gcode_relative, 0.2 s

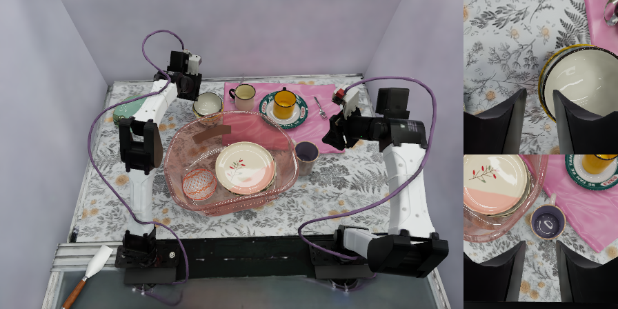R 270 -247 282, 57 58 -59, 71 -71 -1, 33. L 571 181 123, 63 -17 -76, -26 -97 1, 31. Camera -208 18 982, 51 1 -86, -1 -100 -2

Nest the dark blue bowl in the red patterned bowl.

T1 G91 G1 X0.0 Y0.0 Z0.0 A0.0 B0.0 C0.0 S34.1
T2 G91 G1 X-0.3 Y-0.1 Z-0.9 A0.0 B0.0 C0.0 S31.7
